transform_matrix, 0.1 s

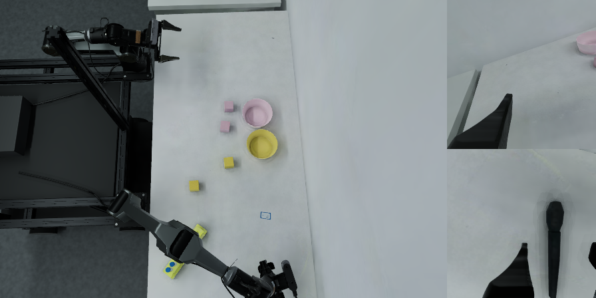R 501 -554 50, 33 10 -94, 26 -97 -1, 69. L 179 297 160, 96 -1 -27, -10 -94 -33, 100. Camera 331 -473 1297, 1 29 -96, 100 -3 0
right matrix: 0.906 0.261 0.333 0.501 0.243 -0.965 0.097 -0.554 0.347 -0.007 -0.938 0.050; gripper: 0.069
left matrix: 0.249 -0.104 0.963 0.179 -0.349 -0.937 -0.011 0.297 0.903 -0.334 -0.269 0.160; gripper: 0.100

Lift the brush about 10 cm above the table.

right matrix: 0.908 0.261 0.328 0.501 0.241 -0.965 0.100 -0.554 0.343 -0.011 -0.939 0.047; gripper: 0.053
